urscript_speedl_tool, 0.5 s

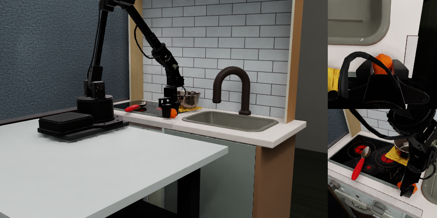R 21 230 1117, 2 100 0, -59 1 -81, 30. Camera 247, 0 19 98, 100 0 0

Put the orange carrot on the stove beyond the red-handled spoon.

speedl(in_tool([-0.014, -0.005, -0.077, 0.00, 0.00, 0.00]), a=5)
rq_move(169)
